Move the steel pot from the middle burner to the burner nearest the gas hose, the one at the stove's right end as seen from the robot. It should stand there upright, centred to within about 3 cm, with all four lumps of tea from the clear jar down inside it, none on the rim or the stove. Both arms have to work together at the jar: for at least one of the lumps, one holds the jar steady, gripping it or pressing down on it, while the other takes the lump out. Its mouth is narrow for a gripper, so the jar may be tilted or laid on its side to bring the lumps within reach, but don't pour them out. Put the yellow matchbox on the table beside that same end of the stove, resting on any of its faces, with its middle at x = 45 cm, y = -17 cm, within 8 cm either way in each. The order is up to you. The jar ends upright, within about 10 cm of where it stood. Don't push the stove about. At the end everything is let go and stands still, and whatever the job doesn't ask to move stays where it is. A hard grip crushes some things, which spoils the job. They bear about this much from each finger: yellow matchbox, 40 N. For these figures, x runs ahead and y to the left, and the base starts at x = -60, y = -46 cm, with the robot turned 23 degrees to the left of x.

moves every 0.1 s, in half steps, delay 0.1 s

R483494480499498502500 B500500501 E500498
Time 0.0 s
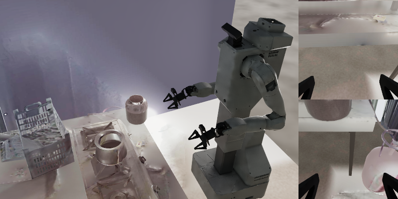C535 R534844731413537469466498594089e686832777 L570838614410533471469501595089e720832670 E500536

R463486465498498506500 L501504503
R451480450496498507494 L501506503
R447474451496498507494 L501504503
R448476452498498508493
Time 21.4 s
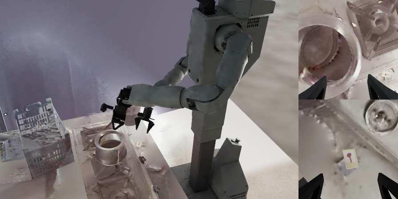C535 R491829633472574439410501543076e576768747 L456767572465594501504500600056e569693521 E500554

hold
R494520492491494503500 L496522511
R487542483480490508500 L489542522
R486556485485492506500 L485558520
R487550481491496501500 L484558524
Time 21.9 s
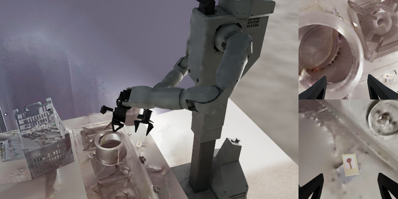C535 R489834632472568432408500539076e575768746 L455772572465594501503501600056e568695523 E500554

R490534467 L481552513
R490522461 L480546502e486534523
R492510472 L485530499e495528515
R494506481 L493530502
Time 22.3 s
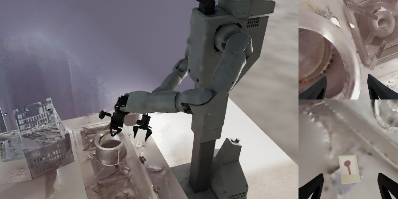C535 R487842628473566430407501537076e572770741 L452781575465594501504501600056e564700527 E500554

R496506486 L495528503
R496508488 L487522500
R498502487 L491516503
R499500485 L492514504
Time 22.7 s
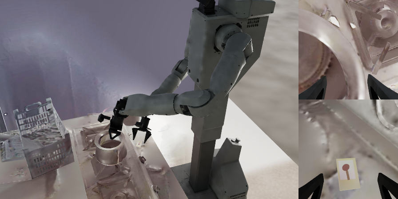C535 R486845626472566430407501538076e571770738 L450786574465594501504500600056e563703529 E500554

R500502487 L493512502
R499504489 L492512499
R499500489 L494508500
R497502489
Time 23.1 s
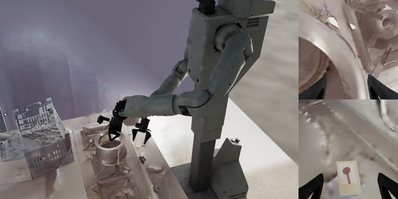C535 R486846625473566430407501538076e571770736 L449789575465594501504500600056e562704530 E500554

R498504487
R499502489
R501496490
R501494492
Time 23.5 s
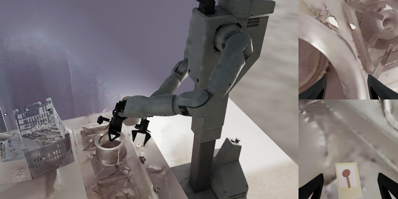C535 R485847624473566430407501537076e570771735 L449789575465594501504500600056e562704530 E500554

R500494494
R502496494
R502496494
R501496496
R501496498
hold
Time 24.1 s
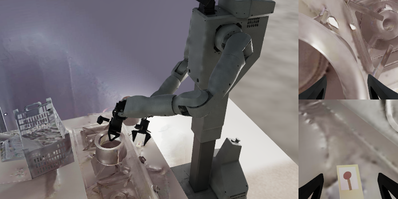C535 R485847623473566430407501537076e570771735 L449789575465594501504500600056e561705530 E500554

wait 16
R500498500500500500495 L500496500500500500495
R500498500500500500495 L500496500500500500495
R500496500499500502491 L500498500500500500491
R500498500500500500491 L500496500500500500491
R502498501500500500491 L500496500500500500491
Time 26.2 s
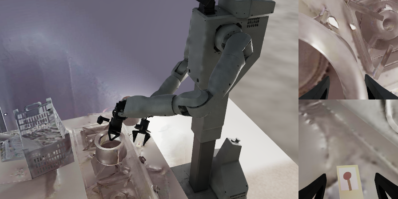C535 R485847623472566430407501537065e570771735 L449789575465594501504500600045e561705530 E500554

R500498500500500500491 L502498501500500500491
R500498500500500500491 L500496500500500500491
R500498500500500500491 L500498500500500500491
R502498501500500500491 L500498500500500500491
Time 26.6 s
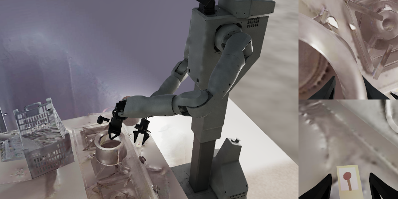C535 R485847623472566430407501537051e570771735 L449789575465594501504500600031e561705530 E500554

R500498500500500500491 L501496498500500500491
R500498500500500500491 L503498499500500500491
R500498500500500500491 L502498501500500500491
R502498501500500500491 L502500501500500500495
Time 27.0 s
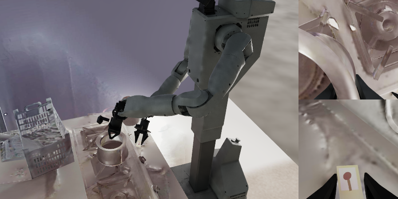C535 R485847623472566430407501537036e570771735 L449789575465594501504501600023e561705530 E500554

R500498500500500500491 L502498501500500500495
R500498500500500500491 L500498500500500500495
R500496500500500500495 L499498502500500500505
R500498500500500500495
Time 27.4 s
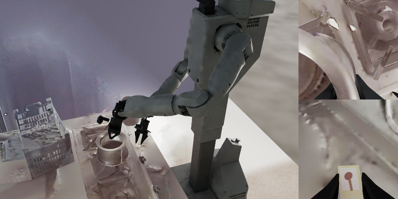C535 R485847623472566430407501537031e570771735 L449789575465594501504501600023e561705530 E500554

R500498500500500500495
R500498500500500500505
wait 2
R508470509 L501484498496500501500
R512440514 L501468498492500499500
R511430516 L500462500489502501500
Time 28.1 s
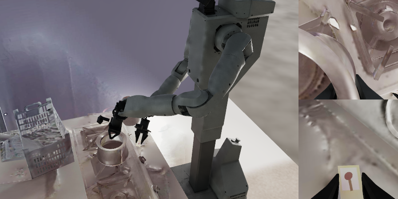C535 R486843622473565429407501537031e571770736 L449789575465594499503502600023e561704530 E500554

R506440533503504499500 L494456504491502501500
R501442540505506497500 L486446504491500503500
R499440535504504499500 L480444502490500505500
R488442538504506499500 L476450509494500506500
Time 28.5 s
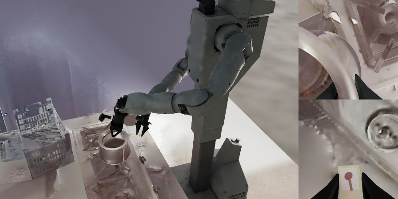C535 R487831627472566431408501539031e573769743 L452786576468595494504508600021e561703530 E500554

R477444543508510496500 L472454510494500506500
R474444548509512497500 L470456513494500506500
R484462530504508499500 L473460512494502506500
R486462529504508499500 L470464515496502505500
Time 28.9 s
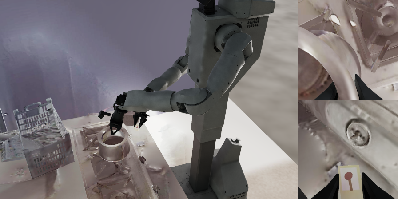C535 R482820635468570436411501545031e573767748 L451784578468594491503510599021e559702531 E500554

R483458539508510496500 L466466520496500505500
R479444546508510494500 L462468525496500505500
R479456533504508499500 L467468518498500508500
R472464533504508499500 L467468518498500508500e475480513
